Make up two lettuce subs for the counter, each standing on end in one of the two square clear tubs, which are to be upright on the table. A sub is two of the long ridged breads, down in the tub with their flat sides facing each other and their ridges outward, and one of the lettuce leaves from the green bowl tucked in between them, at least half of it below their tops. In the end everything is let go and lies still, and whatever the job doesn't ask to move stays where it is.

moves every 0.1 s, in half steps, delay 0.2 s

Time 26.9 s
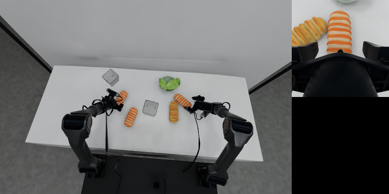C567 R579748345453576545568499573091 L451747345525583550412499547090

L499504508
L499504508
L497504508
L498502506
L498502504
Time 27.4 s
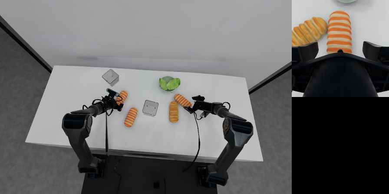C567 R579748345453576545568499573091 L451747346526583550411499546090

hold
hold
hold
hold
L502510504
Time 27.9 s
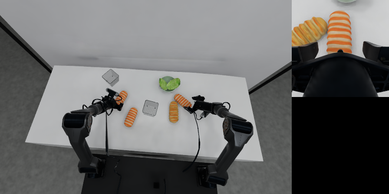C567 R579748345453576545568499573091 L451748347526582551411500545090

L505522510502500500500
L505534514
L507540514
L507538514
L509534511
L510524507
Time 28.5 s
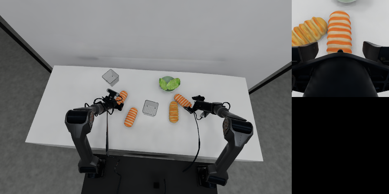C567 R579748345453576545568499573091 L451754348526582551410500545090

L510518505
L510510503502504498460
L510506501502504498460
L508502499500502500464
L506500500500502500483
